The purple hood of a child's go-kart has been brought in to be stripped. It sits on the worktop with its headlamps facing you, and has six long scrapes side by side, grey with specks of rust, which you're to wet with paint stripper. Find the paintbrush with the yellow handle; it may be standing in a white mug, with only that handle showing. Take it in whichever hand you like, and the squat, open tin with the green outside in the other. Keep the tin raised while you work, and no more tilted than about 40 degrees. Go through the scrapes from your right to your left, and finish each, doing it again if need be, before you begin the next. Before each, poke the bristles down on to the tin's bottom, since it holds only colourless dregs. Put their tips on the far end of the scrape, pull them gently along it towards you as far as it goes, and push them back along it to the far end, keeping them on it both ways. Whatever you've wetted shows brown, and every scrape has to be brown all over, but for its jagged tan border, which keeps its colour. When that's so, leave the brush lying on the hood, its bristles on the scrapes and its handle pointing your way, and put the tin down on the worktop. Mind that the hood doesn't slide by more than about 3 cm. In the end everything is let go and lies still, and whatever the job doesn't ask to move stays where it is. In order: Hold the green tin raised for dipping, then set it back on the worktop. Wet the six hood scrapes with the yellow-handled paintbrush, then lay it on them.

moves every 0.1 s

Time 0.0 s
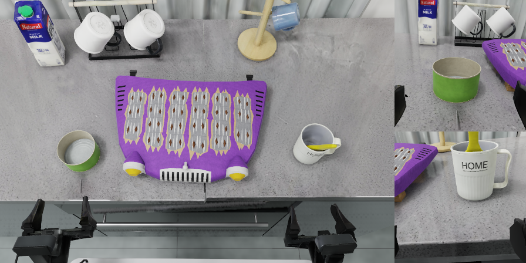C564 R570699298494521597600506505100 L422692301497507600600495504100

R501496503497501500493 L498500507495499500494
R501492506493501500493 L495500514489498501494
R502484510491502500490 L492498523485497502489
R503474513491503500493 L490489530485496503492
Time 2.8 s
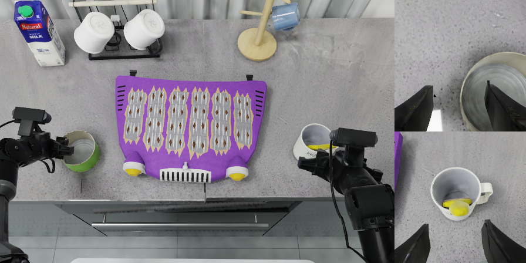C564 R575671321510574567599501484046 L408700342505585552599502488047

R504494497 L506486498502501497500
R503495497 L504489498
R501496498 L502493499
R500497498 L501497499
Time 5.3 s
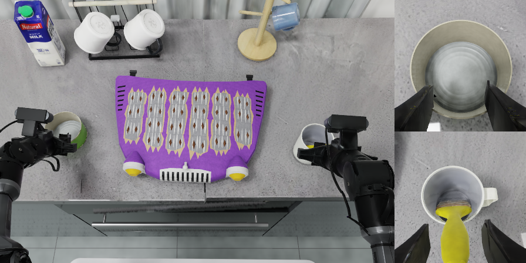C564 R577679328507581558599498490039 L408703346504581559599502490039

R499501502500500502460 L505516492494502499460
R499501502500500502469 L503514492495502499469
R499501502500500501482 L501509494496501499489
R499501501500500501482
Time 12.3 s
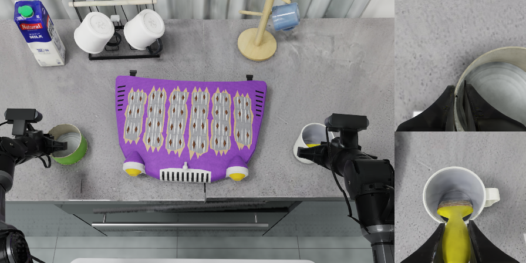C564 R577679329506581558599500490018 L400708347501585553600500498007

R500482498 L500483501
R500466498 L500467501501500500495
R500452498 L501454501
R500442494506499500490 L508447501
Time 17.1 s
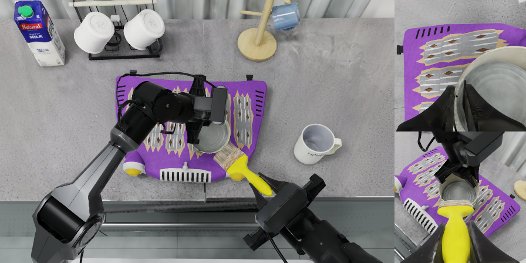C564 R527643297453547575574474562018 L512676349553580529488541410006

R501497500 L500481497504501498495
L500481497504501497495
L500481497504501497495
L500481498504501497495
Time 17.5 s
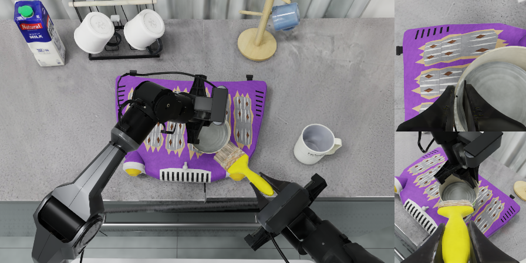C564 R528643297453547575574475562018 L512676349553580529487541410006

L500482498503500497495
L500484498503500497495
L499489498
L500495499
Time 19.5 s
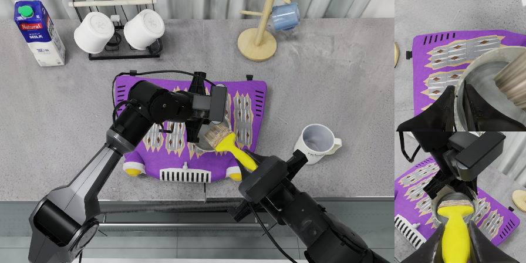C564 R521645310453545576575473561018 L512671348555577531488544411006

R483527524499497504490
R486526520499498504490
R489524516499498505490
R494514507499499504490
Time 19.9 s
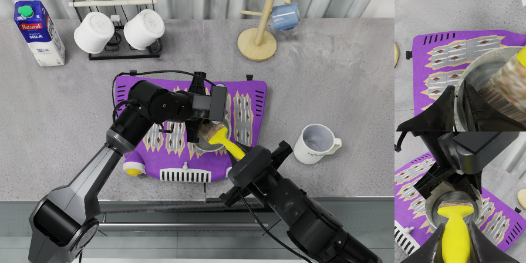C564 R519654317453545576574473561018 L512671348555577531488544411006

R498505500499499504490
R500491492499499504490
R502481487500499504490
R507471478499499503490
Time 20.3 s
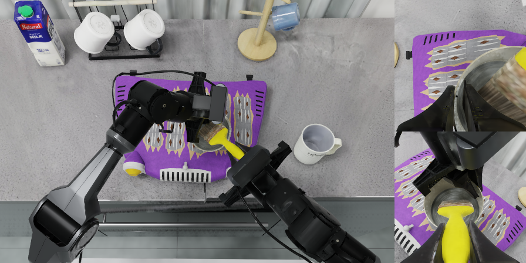C564 R519654316454546576574473561018 L512671348555577531488544411006

R511464470500499503490
R515463466
R517466466499499502490
R523477471497501504490
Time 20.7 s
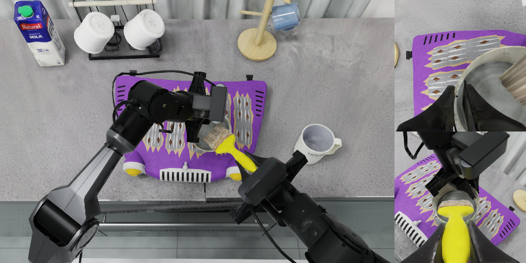C564 R522643307453546575573472562018 L512671348555577531488544411006

R528487475496502504490
R531495479496502507490
R531498481496502509490
R529504487496504511490
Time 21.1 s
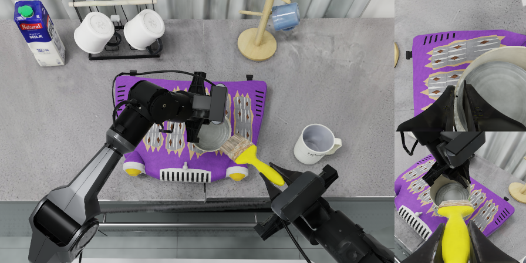C564 R533640300452544576577479560018 L512671348555577531488544411006

R526511493495506512490
R516517508496511510490
R506520519496514509490
R496519528497514508490
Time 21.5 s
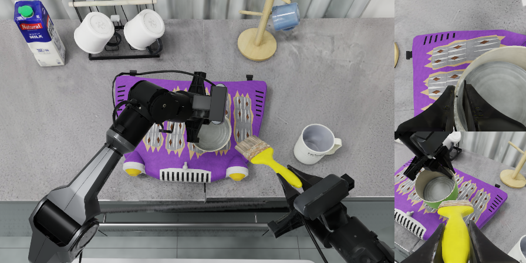C564 R540644302459542581586490550018 L512671348555577531488544411006

R493516533499513508490
R491516535500512508490
R491517536499510508490
R493517536499509509490
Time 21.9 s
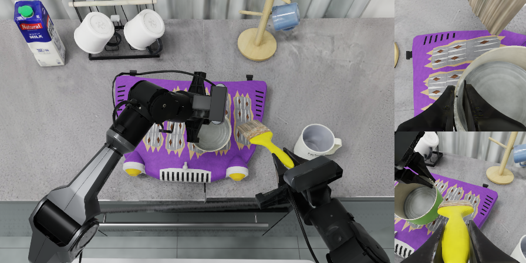C564 R540649313469540586593496536018 L512671348555577531488544411006

R495517536499509509490
R496516535499508511490
R498514535499508511490
R499515536498507510490
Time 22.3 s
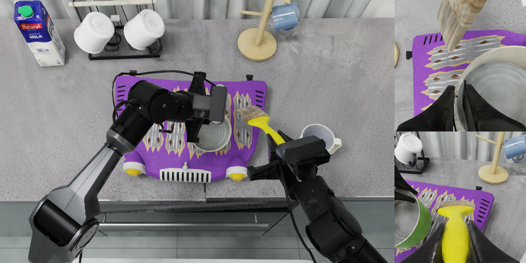C564 R540654326475538589597504525018 L512671348555577531488544411006

R500517536498506509490
R500512524498504507490
R501511521498503507490
R502509519499503507490
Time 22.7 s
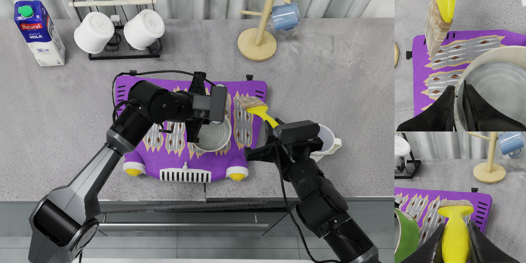C564 R541659335478539589598509520018 L512671348555577531488544411006

R502509519499503507490
R501506514499503506490
R502505510499502506490
R502504508499502506490
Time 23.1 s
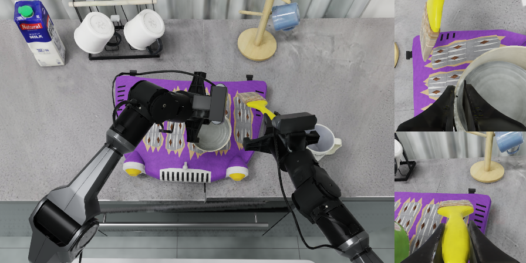C564 R541663341480540590598511517018 L512671348555577531488544411006

R502502507499502506490
R502502506499502505490
R502501506499502505490
R502499505500502505490
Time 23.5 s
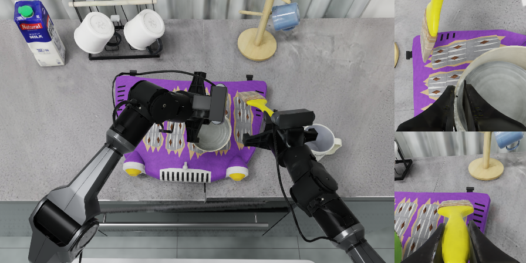C564 R542666344481541589598512516018 L512671348555577531488544411006

R502498505500502506490
R502495503501501506490
R502493501501501506490
R502492499501501505490
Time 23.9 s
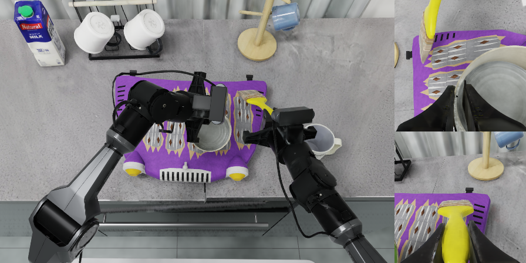C564 R542667346481541589598513515018 L512671348555577531488544411006

R501493497500501505490
R501493497500501505490
R501492497500501505490
R502492498501501504490
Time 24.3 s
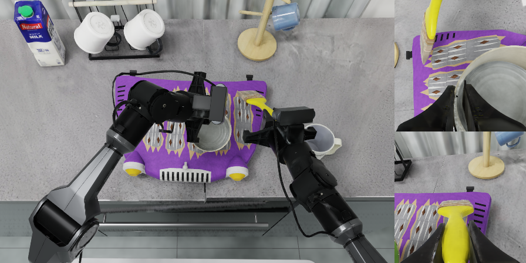C564 R542667345480542589598515515018 L512671348555577531488544411006

R501493498501501503490
R501494498
R500496498
R500498499
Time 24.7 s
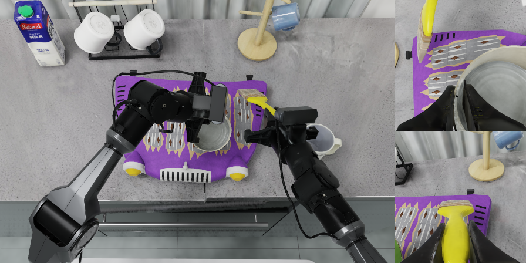C564 R542665345480540589598516515018 L512671348555577531488544411006

hold
hold
hold
R501510498500501499490 L495502501499499501495
R503520497499503498490 L489505503499498502495
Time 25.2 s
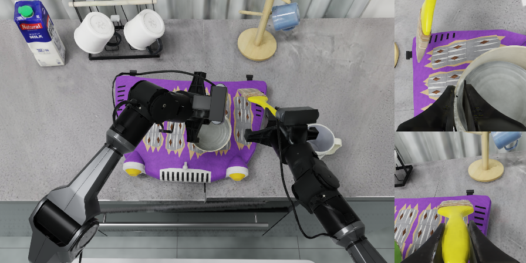C564 R543666345481540590598517513018 L512672348555577531488544411006

R508531497499505496490 L482507504498497504495
R512537498499506494490 L476507506498496504495
R515533500501508494490 L475505505499496504495
R517528501502509494490 L476504504499497504495
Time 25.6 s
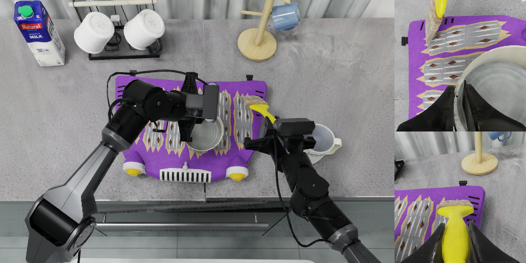C564 R544674344484539591598516510018 L507675350552580531490542410006

R515520493502508495490 L480503502500497504495
R514515484502506495490 L482502502500498504495
R513512473502505494490 L484502501499498504495
R513513466502504493490 L485501502499498503495
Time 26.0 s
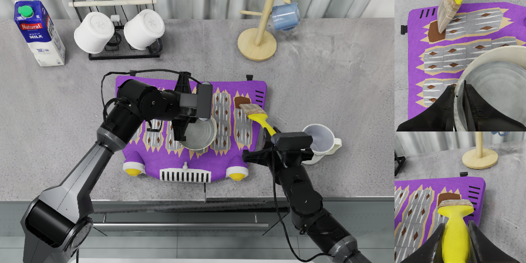C564 R543677337484537591598515511018 L503676351549581532491541409006

R513514463502505492490 L485502501499498503495
R514515463502505492490 L485502500499498503495
R515514464502505491490 L486501500500498503495
R515514464503505490490 L487500500500499503495
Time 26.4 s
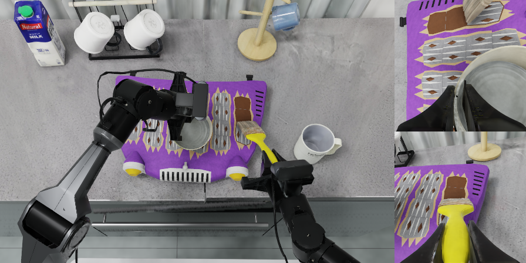C564 R541679323481535592598515514018 L500676351548582532492540409006

R515511465505506489490 L489499500
R515509466507506489490 L492498500
R508508469506503490490 L493499499
R501508472506500492490 L494499498
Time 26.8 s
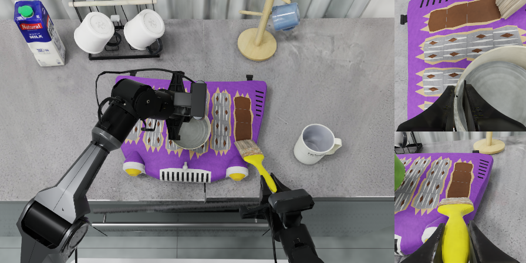C564 R539681309478534591598512519018 L499676352547582532492541409006

R509505495506504491490 L494499499
R519503517506510489490 L494499499
R522503533503511489490 L494498499
R519504541502509490490 L496498499
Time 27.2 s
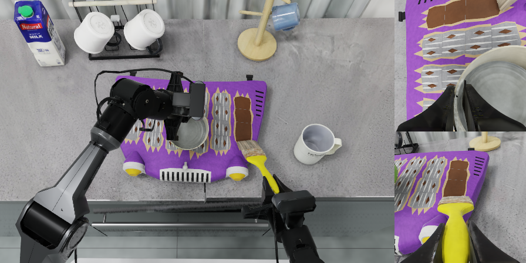C564 R542681312482535592598515514018 L498676351546583532492540409006

R513502544501506490490 L498498500
R510502544501504491490
R510502544500504491490
R511504543500504492490
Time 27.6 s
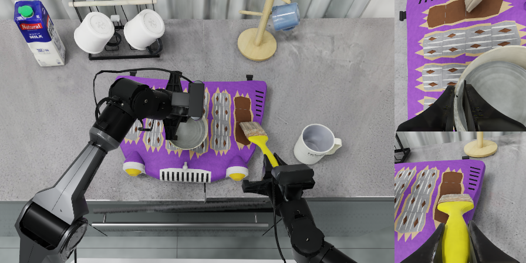C564 R543680325484537592598515512018 L498676351546583532492540409006

R512504543499506494490
R513504543499507496490
R515505542498509499490
R517507539497511502490
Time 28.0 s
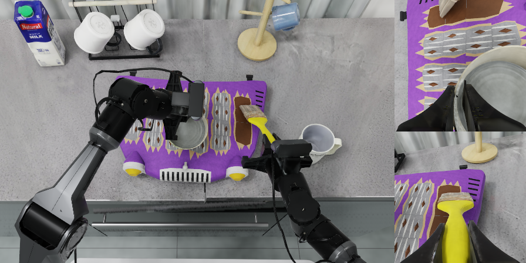C564 R543680337484538591598519509018 L498675351546583533492540409006

R512500531498506499490
R507495523499502495490
R504491517500500493490
R505491514501500492490
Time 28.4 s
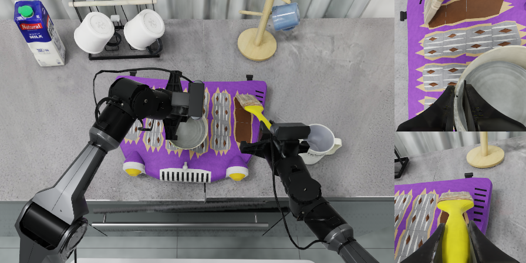C564 R541676343481539590597520512018 L498675351546583533492540409006

R508493512501501493490
R511496509501503495490
R512497506501504496490
R512497504501505497490
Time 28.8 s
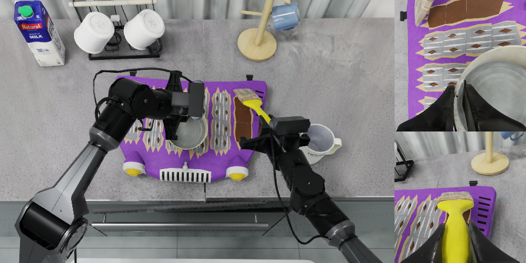C564 R541673345479538590597518515018 L498675351546583533492540409006

R512496503502505497490
R512494503502505498490
R512493502503505498490
R512494503502505497490
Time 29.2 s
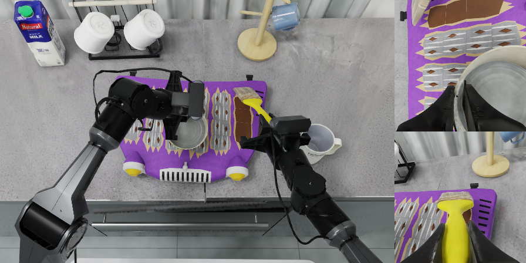C564 R540672345478537590597519516018 L498675351546583533492540409006

R512497503502505497490
R512499503501505497490
R513500503501506497490
R513500503501505497490
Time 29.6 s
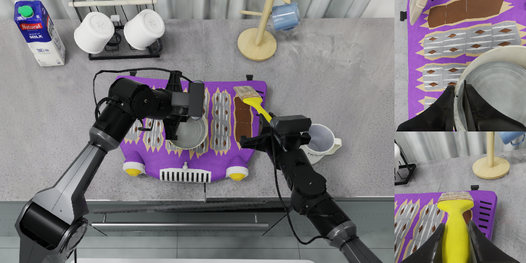C564 R540671345478536591597518516018 L498675351546583533492540409006

R513500502501506497490
R511500502501505498490
R509500502500504498490
R504501501
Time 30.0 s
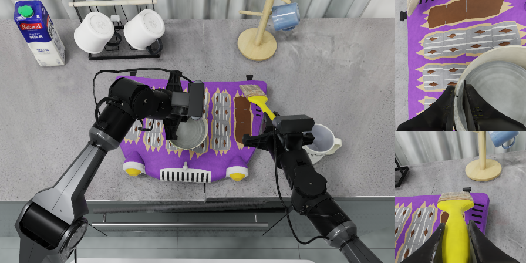C564 R543671346483536592598517512018 L498675351546583533492540409006

R502501500
hold
hold
hold
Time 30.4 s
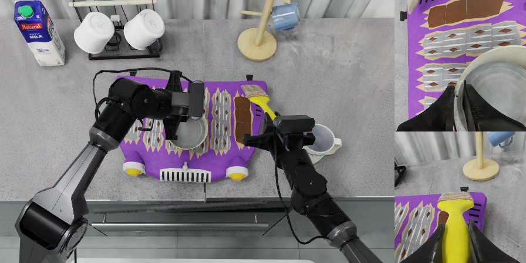C564 R544671346484536592598516511018 L498675351546583533492540409006

hold
R494497492501497498490
R489494484502495496490
R484490474502492493490
